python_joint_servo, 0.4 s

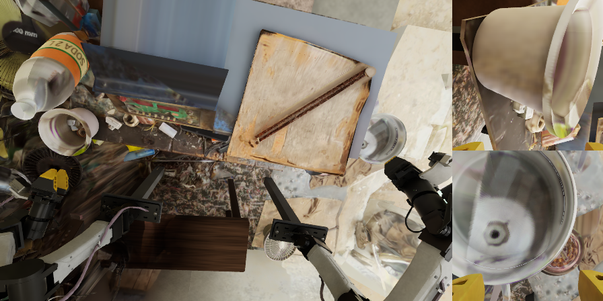R joints -23 92 84 -59 -1 -1, 348 -456 269, 37 -14 -92, -37 -93 0, 48. L joints 98 105 49 -68 65 39, 122 522 163, 92 -12 -36, 36 -8 93, 49. Camera 446 83 907, -21 -8 -97, 18 -98 4
right.servo_j([-0.403, 1.612, 1.474, -1.030, -0.011, -0.022])
right.gripper.move(0.048)
left.servo_j([1.706, 1.829, 0.851, -1.188, 1.130, 0.680])
left.gripper.move(0.049)

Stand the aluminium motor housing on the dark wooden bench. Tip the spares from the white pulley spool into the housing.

right.servo_j([-0.488, 1.714, 1.387, -0.881, -0.037, -0.084])
left.servo_j([1.577, 1.723, 0.757, -0.978, 1.171, 0.433])
left.gripper.move(0.043)
